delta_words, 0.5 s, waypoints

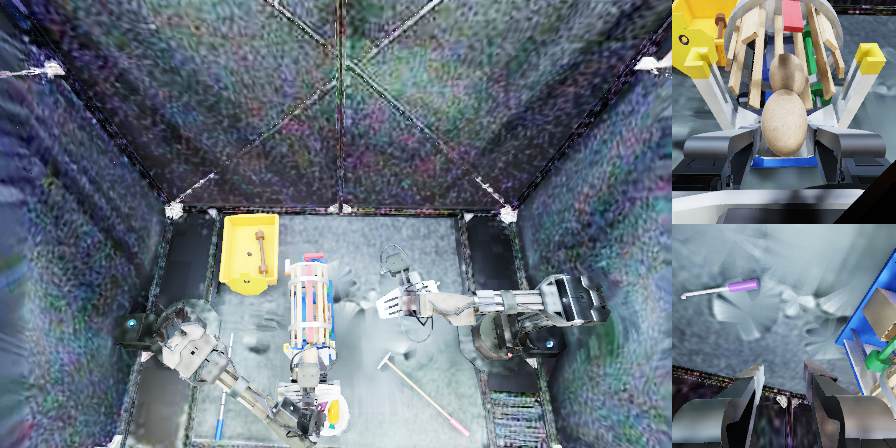R 153 995 276, -10 94 33, -94 1 -33, 30. L -76 1086 135, -3 56 83, 100 1 3, 40. Camera 1236, -1 89 45, 100 1 0

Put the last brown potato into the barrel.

R right 0 open 1 L right 2 up 12 away 16 tipnear 1 ccw 1 tipright 2 close 40
